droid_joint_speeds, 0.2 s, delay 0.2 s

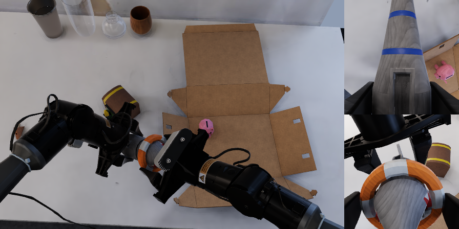R joints 48 74 -50 17 16 -19, 206 32 231, 41 71 -58, 86 -51 -1, 82. L joints -31 80 -60 -21 56 -89, 246 99 171, 14 -39 -91, 92 -30 26, 54. Camera -3 3 857, 44 1 -90, 5 -100 2

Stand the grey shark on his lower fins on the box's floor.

[0.02, 0.08, 0.00, 0.05, -0.07, -0.05, 0.31, -0.01, 0.00, 0.00, 0.00, 0.00, -0.01, 0.62]
